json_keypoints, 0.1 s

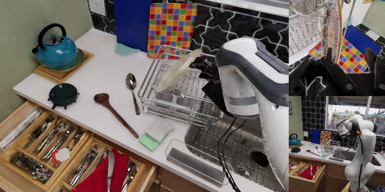R 604 -357 497, 85 -1 -53, 46 52 72, 60. Camera 226 111 1002, 56 -36 -74, -55 -84 -1
{"arm": {"points": [502.1, -355.4, 560.3, 585.9, -377.6, 468.2, 622.4, -336.3, 526.0]}}

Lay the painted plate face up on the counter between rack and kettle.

{"arm": {"points": [496.3, -369.3, 556.8, 578.8, -393.4, 463.9, 618.7, -361.1, 525.8]}}
